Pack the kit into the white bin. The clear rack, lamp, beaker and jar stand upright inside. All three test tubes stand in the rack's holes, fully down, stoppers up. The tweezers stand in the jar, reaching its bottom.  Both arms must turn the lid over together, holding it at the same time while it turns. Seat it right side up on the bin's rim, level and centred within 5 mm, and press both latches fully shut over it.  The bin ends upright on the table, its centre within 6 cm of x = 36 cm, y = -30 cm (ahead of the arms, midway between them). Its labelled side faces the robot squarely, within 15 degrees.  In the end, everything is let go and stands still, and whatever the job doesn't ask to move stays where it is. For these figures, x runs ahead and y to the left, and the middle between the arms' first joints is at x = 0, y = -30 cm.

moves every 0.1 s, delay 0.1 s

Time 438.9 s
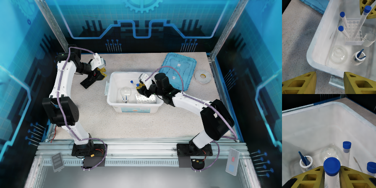C560 R497694373419539544545494589014 L450672381570566528534504406030

L502500496497501497500
L501500498
hold
hold
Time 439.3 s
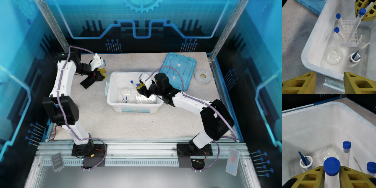C560 R497694373419539544545494589014 L450672380572565525533499406030

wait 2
R500501502
R499500504499500498500
R499501504
R500505503
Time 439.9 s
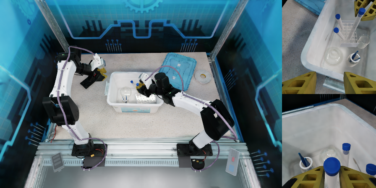C560 R496692373419538544545493589014 L451672380572565524533499406030

R502514499497500497500
R503518498496500496500
R503518498496500496500
R503518498496500496500
R503518498497500496500
R503518498497500496500
R503518498497500497500
R502517498496500497500
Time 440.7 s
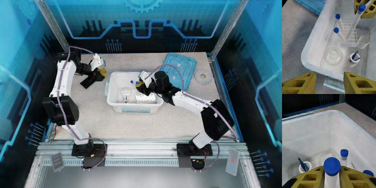C560 R496690374419537545545493589014 L450672380572565524533499406030

R503516498497500497500
R503512498498500498500
R502507498
R501503499
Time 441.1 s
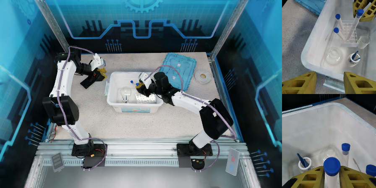C560 R496694374419540544545494589014 L450672380572565524533499406030

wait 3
R500499502
R500499503
R500499503
R499499503
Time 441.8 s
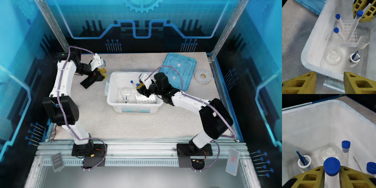C560 R496695374420541544546494589014 L450672380572565524533499406030

R498498502
R498498502
R498499501
R498499501
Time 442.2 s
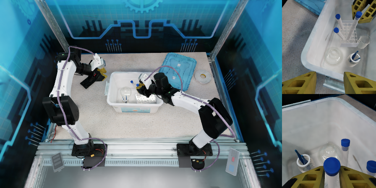C560 R496696374420542544546494589014 L450672380572565524533499406030

R498500502
R498501502
R498503502
R498504501502499502500
